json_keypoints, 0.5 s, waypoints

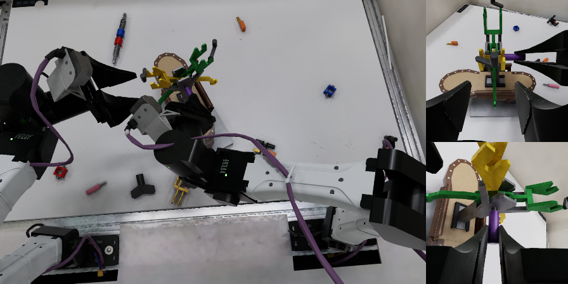R 279 6 207, 96 19 -19, 27 -66 70, 14. L 291 109 252, 37 -93 -6, -93 -37 0, 59. Camera -30 -28 804, 33 -1 -94, -7 -100 -1
{"right": {"points": [163.0, -17.1, 229.3, 274.0, 17.3, 195.0, 283.1, -5.2, 218.5]}, "left": {"points": [246.0, 220.5, 258.7, 254.0, 94.5, 251.7, 327.5, 124.1, 251.8]}}

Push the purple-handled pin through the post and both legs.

{"right": {"points": [170.0, -14.1, 230.5, 282.7, 16.3, 200.8, 288.2, 3.1, 214.8]}, "left": {"points": [245.8, 220.3, 258.7, 253.6, 94.4, 251.7, 327.5, 124.1, 251.8]}}
